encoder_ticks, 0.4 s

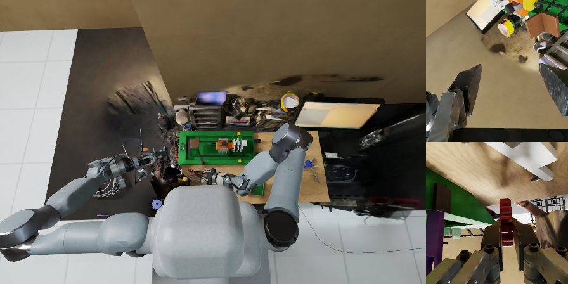R joints -169 -69 56 107 -118 -29 -37, 269 72 200, 30 79 -53, -94 35 -1, 12. L joints -1 1 81 -104 76 -8 -50, 337 209 398, 36 -90 -25, 40 39 -83, 59. Camera 60 -28 1460, 29 0 -96, -3 -100 -1
129,1265,2687,3271,711,1717,1622,12,2035,2059,2965,861,2918,1960,1479,59

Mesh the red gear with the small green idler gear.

289,1360,2631,3446,671,1736,1613,0,2036,2060,2965,861,2918,1960,1479,66
